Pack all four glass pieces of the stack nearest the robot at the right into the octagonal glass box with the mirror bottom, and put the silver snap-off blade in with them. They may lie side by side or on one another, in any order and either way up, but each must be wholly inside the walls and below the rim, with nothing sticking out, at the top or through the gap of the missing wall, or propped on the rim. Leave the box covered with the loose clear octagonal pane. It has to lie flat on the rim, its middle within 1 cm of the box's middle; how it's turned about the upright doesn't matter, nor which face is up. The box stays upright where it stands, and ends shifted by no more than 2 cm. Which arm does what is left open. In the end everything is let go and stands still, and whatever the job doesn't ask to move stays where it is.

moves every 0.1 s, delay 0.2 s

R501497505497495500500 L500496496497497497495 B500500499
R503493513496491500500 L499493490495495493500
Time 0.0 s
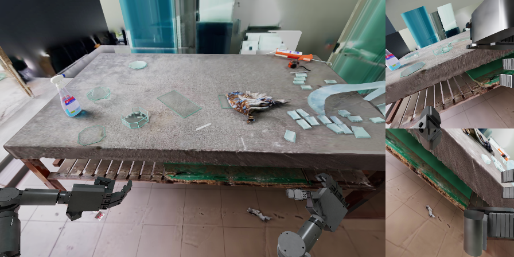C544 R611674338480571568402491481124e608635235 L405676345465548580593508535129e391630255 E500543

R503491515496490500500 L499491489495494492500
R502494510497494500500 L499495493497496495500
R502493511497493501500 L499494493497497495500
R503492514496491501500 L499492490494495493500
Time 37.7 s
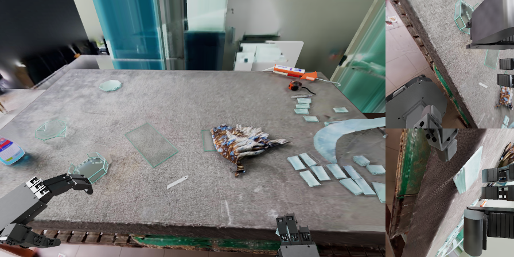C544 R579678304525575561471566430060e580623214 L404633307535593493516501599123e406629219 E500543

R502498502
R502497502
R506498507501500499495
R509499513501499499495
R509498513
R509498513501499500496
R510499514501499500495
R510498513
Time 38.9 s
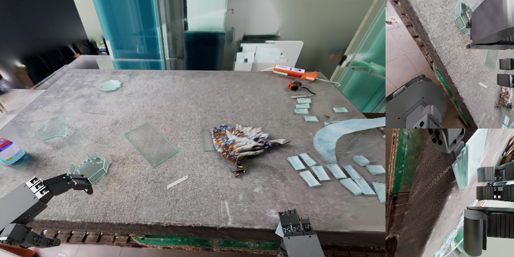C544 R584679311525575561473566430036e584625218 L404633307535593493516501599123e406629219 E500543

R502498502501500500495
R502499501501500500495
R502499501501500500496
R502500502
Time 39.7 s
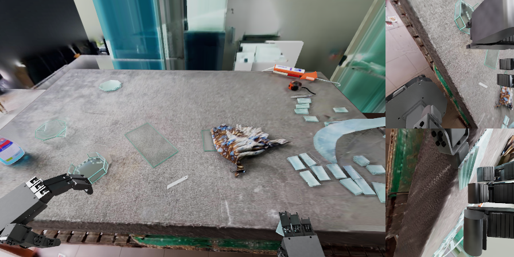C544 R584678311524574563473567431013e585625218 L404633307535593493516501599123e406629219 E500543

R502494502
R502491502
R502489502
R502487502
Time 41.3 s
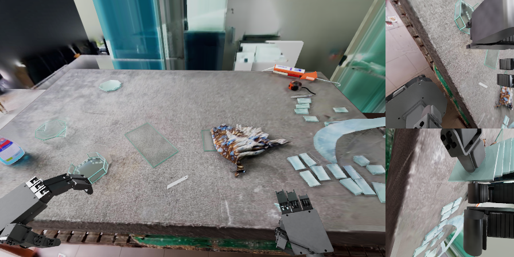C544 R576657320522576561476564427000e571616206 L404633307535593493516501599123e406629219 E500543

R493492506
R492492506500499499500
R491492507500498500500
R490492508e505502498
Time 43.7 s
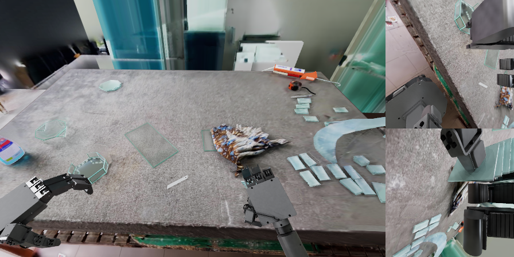C544 R549643333512581558485559421000e575619206 L404633307535593493516501599123e406629219 E500543

R490491508
R490491508500498500500
R490491507
R490491507500499500500
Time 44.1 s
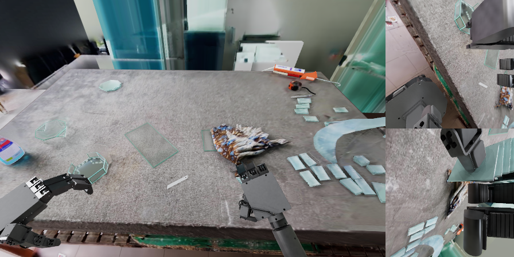C544 R545640336511581557487558420000e575620208 L404633307535593493516501599123e406629219 E500543

R492493506
R493493506500498500500
R491492507e507506508
R491491507500499500500
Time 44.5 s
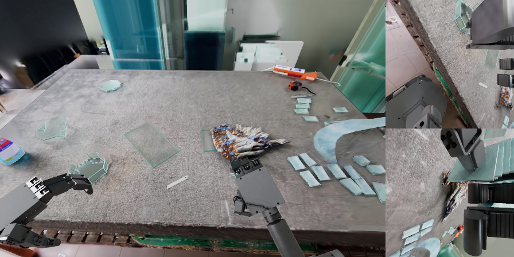C544 R540638338509582556488557419000e575622210 L404633307535593493516501599123e406629219 E500543

R490491507500498500500
R490491507
R490491508500499500500
R492492506
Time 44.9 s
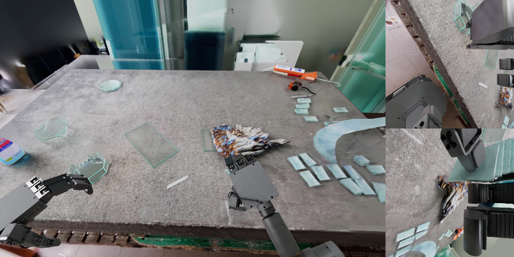C544 R536636340508583556490556418000e577624213 L404633307535593493516501599123e406629219 E500543

R493492506500498500500
R491492507
R490491508500498500500
R490491507
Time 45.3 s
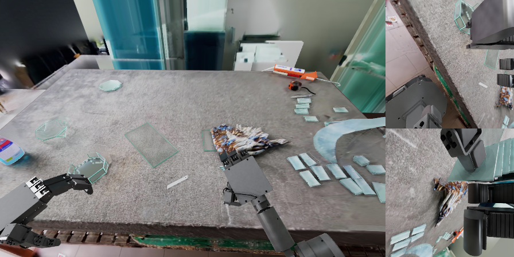C544 R532633342507583555492555417000e578625217 L404633307535593493516501599123e406629219 E500543

R491491507500499500500
R491492507
R493492506500499500500
R496495504
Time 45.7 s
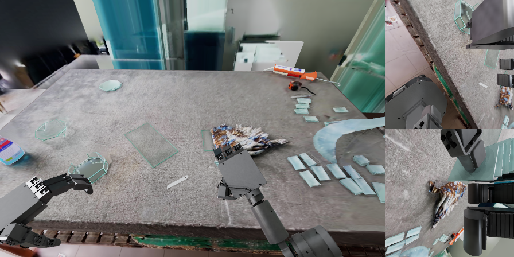C544 R526630345505584554494554416000e578627221 L404633307535593493516501599123e406629219 E500543

R497496504500499501500
R495494505
R495494505
R495494504500499500500
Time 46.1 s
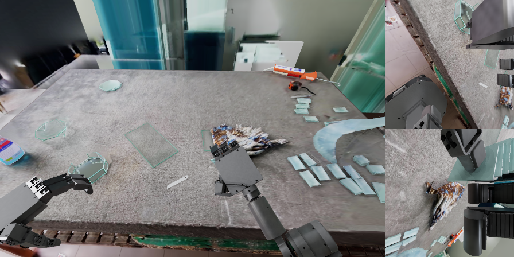C544 R524629347505584554495554416000e578628224 L404633307535593493516501599123e406629219 E500543

R496494504
R497495504
R497495503
R498495503501499500500
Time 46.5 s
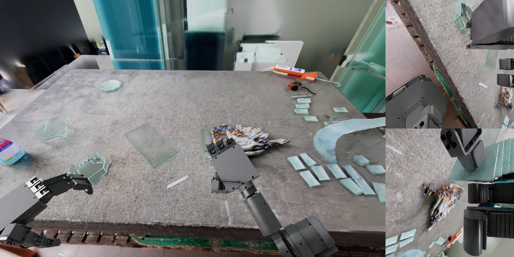C544 R522628348504585553496553415000e578628227 L404633307535593493516501599123e406629219 E500543

R498496503
R498496503
R498496503
R499496503500499501500
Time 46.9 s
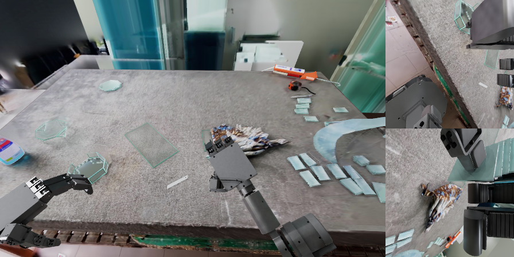C544 R520627348504584553497554416000e578628228 L404633307535593493516501599123e406629219 E500543

R499496503
R499496503
R499496502
R500497502
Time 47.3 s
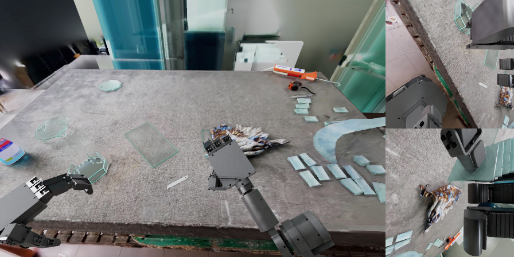C544 R519626349503585553497553415000e579629230 L404633307535593493516501599123e406629219 E500543

R500497502
R499496502
R499496503
R499496503
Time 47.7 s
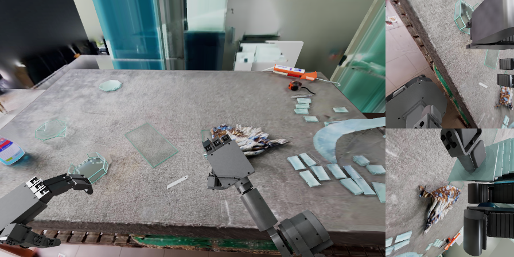C544 R518626349503585553497553415000e578628230 L404633307535593493516501599123e406629219 E500543

R500497502
R500497502500499500500
R500496502e504502506
R500497502
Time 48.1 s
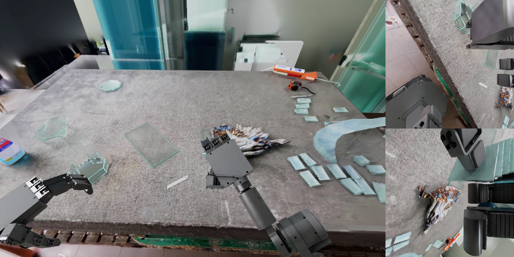C544 R518626350503585553497553415000e578628231 L404633307535593493516501599123e406629219 E500543

R501497502
R502497502
R501497501
R501498501
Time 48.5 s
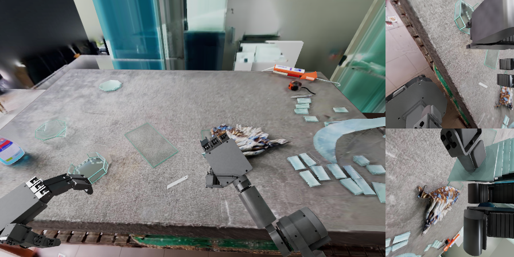C544 R517625350502585552498553415000e578629232 L404633307535593493516501599123e405629219 E500543

R501498501
R501497501
R501497502
R502498502
R502497501
R501497501
R501498501
R501498501
R502497502
R502497502
R501498501
R501498501
R501497501
R501497501
R502498502
R502498502
R501497501
R501497501
R501498501
R501498501
R502497502 B501504500
R502497502 B502509500
R501497501 B503514500
R501498501 B504518500
R501498501 B504519500
R501497501 B504520500
R502497502 B504519500
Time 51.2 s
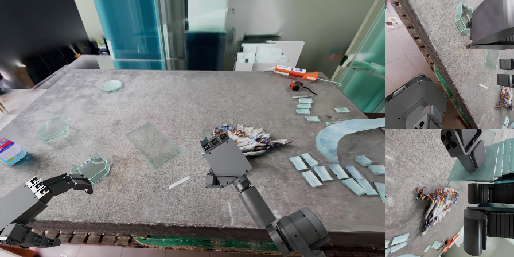C543 R520627344502585553498553415000e581630226 L407635300535593493516501599123e408631213 E500543

R502498502 B504519500
R501498501 B504519500
R501497501 B504519500
R501497501 B504520500
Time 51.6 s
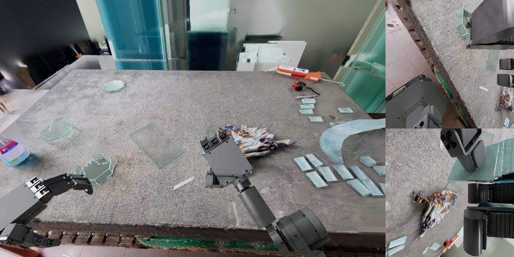C543 R517624347502585553498553415000e579628229 L405632304535593493516501599123e406628216 E500543

R502498502 B504520500
R502498502 B504520500
R501497501 B504519500
R501497501 B504519500
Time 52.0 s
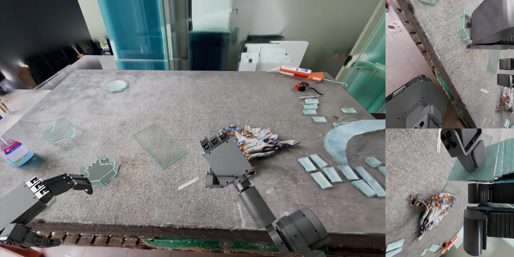C544 R518629347503585553498553415000e579632229 L405637304535593493516501599123e406632216 E500543

R501498501 B504519500
R501498501 B504519500
R502498501 B504519500
R502497502 B504519500
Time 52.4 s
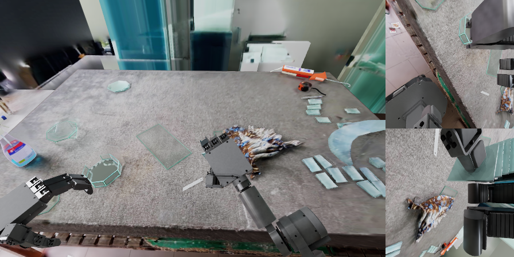C543 R514624347502585553498553415000e576627229 L402632304535593493516501599123e403627216 E500543

R501497502 B504519500
R501498501 B504519500
R501498501 B504520500
R501497501 B504520500
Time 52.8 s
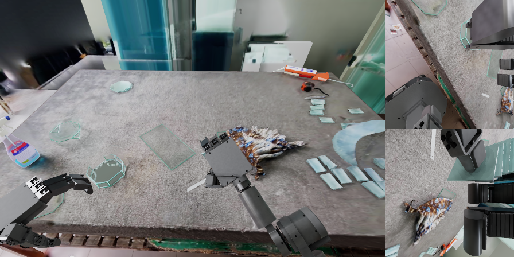C544 R520625347503585553498553415000e581629229 L407633304535593493516501599123e408629217 E500543

R502497501 B505520500
R502498502 B505520500
R501498502 B505519500
R501497501 B504519500
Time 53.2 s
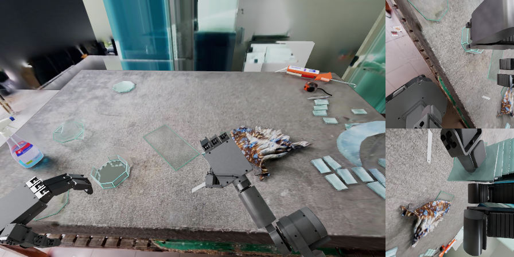C544 R519630350502585553498553415000e580633232 L406638307535593493516501599123e407634219 E500543

R501497501 B504519500
R501497501 B504519500
R501497501 B504519500
R502498502 B504519500
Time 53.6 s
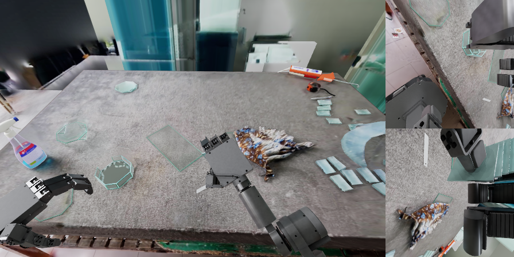C543 R518624351502585553499553415000e581627234 L406632307535593494515501599123e408627219 E500543

R502498502 B504519500
R502497501 B504519500
R501497501 B504520500
R501498501 B504520500
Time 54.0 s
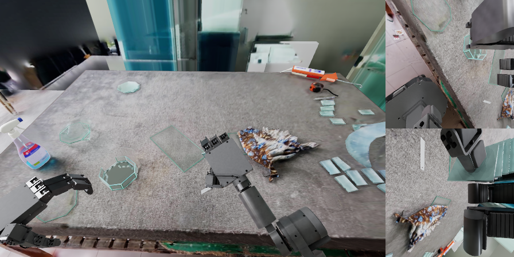C543 R520628344502585553499553415000e582631226 L407636299535593494515501599123e410631211 E500543

R501498502 B504520500
R501497502 B504520500
R502497501 B504519500
R502498501 B504519500
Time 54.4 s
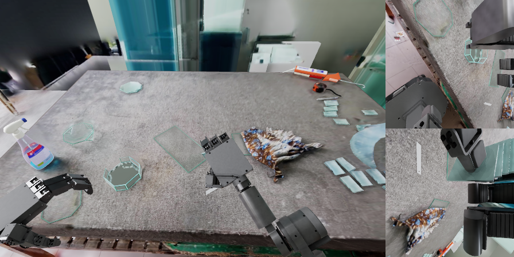C544 R519626346502585553499553415000e582629230 L407633302535593494515501599123e409629214 E500543

R501498501 B504519500
R501497502 B504519500
R502497502 B504519500
R502498501 B504519500
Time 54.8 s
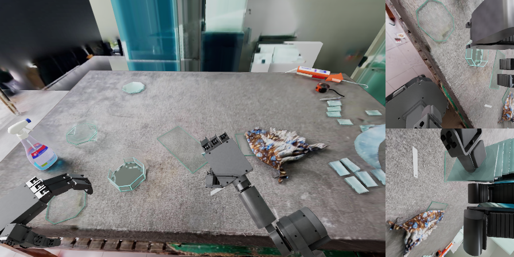C543 R514626346502585552499553415000e577630228 L402634301535593493515501599123e404630214 E500543

R501498501 B505519500
R501497501 B505519500
R501497501 B505519500
R502498502 B504520500
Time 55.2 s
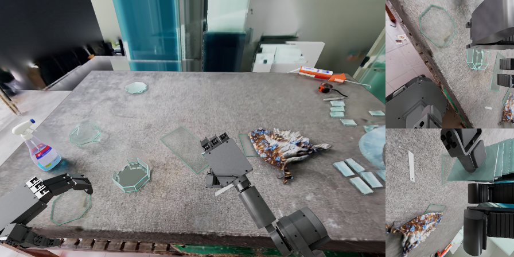C543 R520624348502585553499553415000e583627231 L408632303535593493515501599123e410627216 E500543

R502498502 B504520499
R501497501 B504520500
R501497501 B504520500
R502498502 B504519500
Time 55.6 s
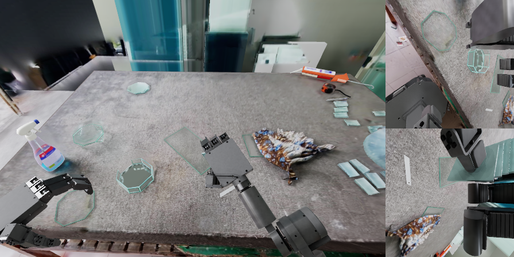C544 R519628349502585553499553415000e582631232 L407636304535593494515501599123e409632217 E500543

R502498502 B504519500
R501497501 B504519500
R501497501 B504519500
R502498502 B504519500
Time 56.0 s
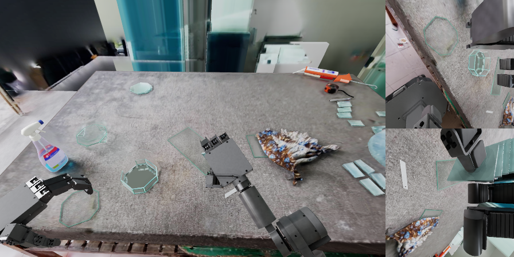C544 R520627348502585553498553415000e581630230 L407635304535593493516501599123e408631217 E500543

R502498501 B504519500
R501497501 B504519500
R501497501 B504519500
R501497501 B504520500
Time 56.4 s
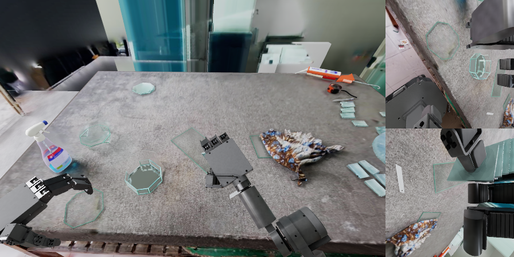C543 R520628351501585553500553415000e584631235 L408635305535593494514501599123e411631218 E500543

R501498502 B504520500
R501498502 B504520500
R502498501 B504519500
R502497501 B504519500
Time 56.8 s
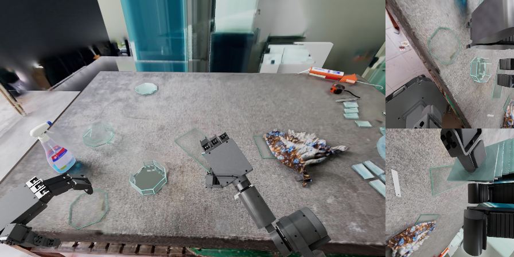C544 R518629347502585553499553415000e581632229 L406636303535593493515501599123e408632215 E500543

R501497501 B505519500
R501498501 B505519500
R502498502 B505519500
R502497502 B504519500
